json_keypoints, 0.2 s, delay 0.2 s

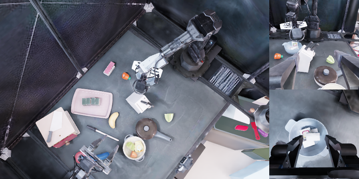R 132 -244 116, 9 -33 -94, -94 -35 3, 47. L 7 173 281, 2 -100 -1, -100 -2 9, 59. Camera -121 151 1301, 19 -21 -96, -75 -66 -1
{"right": {"points": [120.7, -204.6, 228.5, 162.9, -232.1, 114.6, 100.4, -255.2, 116.6]}, "left": {"points": [4.6, 293.1, 282.1, -31.9, 172.2, 284.8, 46.4, 174.0, 277.9]}}

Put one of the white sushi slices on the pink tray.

{"right": {"points": [118.9, -207.8, 224.3, 162.1, -235.9, 110.9, 100.2, -259.8, 112.7]}, "left": {"points": [4.5, 293.1, 281.9, -31.9, 172.2, 284.9, 46.4, 174.0, 277.9]}}
